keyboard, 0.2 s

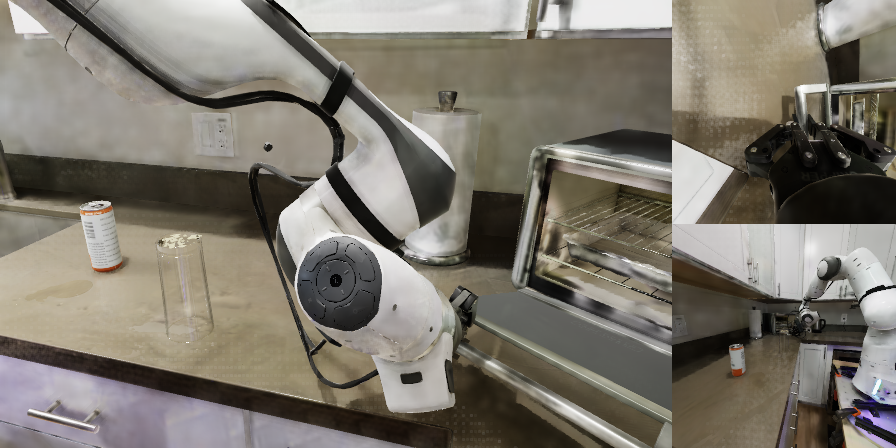R 161 380 521, 46 62 64, 57 -76 33, 20. Camera 426, 0 37 93, 100 0 0

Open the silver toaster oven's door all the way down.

> f6 s1 x20
